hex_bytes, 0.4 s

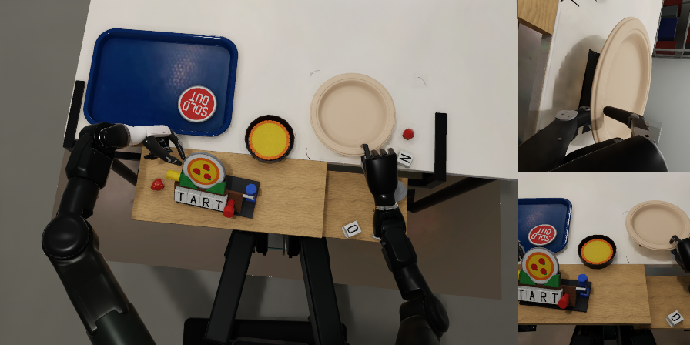R 266 1157 329, -23 51 83, -14 -86 49, 2, tips 0 109 179, 2 128 175, -8 100 123, -30 101 120, -51 110 120. L -196 1109 277, 72 46 -52, 14 64 76, 18, tips 12 113 182, 12 147 184, 14 106 127, 37 110 123, 59 116 121. Camera 1233, 0 98 22, 100 0 0

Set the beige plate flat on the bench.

8338D672C79D8517EBFFF8008008008008008008008008008008008008008008008888106C765C9FC94BA85800800800800800800800800800800800800800800800
